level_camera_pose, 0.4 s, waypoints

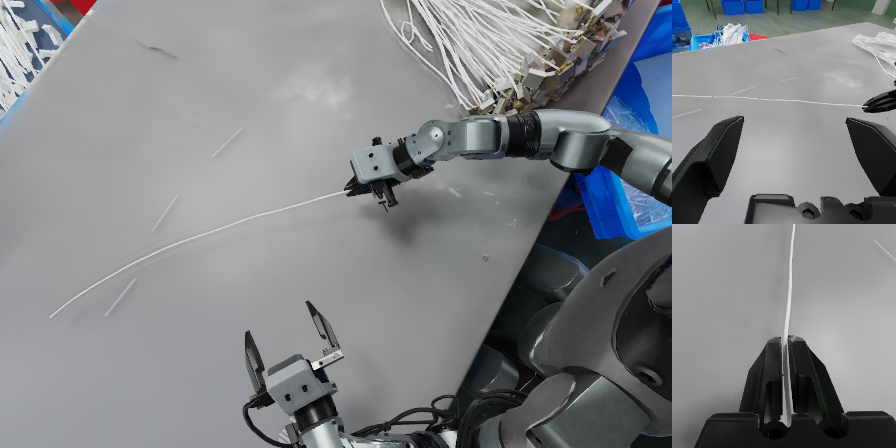R 26 696 205, -72 65 -24, -32 0 95, 3. L -72 575 -12, -40 28 87, 90 -4 43, 82. Camera 773, 0 98 21, 100 0 0
R507674301428565476468500595003 L482644247460528587590496543082

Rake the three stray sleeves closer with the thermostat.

R505673301427564474467501594000
